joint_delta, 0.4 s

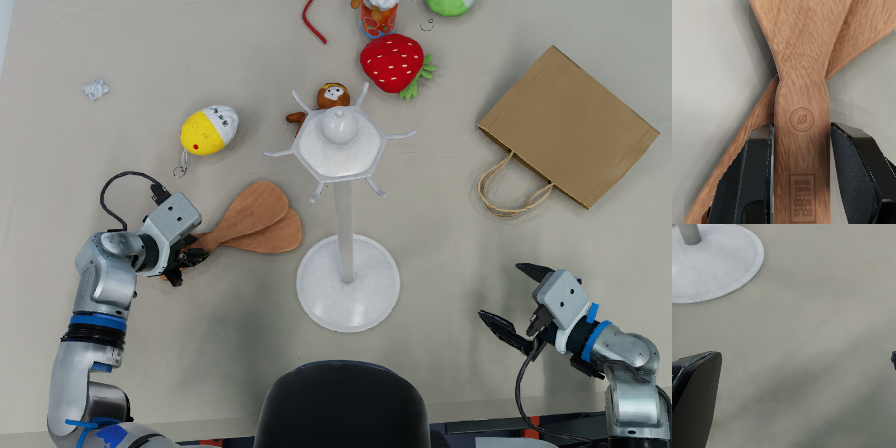R joints 13 -46 -20 -19 31 19 57, 231 -215 70, 66 62 -42, 70 -72 4, 82. L joints -34 62 -16 15 -14 36 -60, 349 199 21, 35 -47 -81, -80 -60 1, 26. Camera -5 12 869, 40 -2 -91, -8 -100 -2

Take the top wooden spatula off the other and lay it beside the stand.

L502570542389461602469474
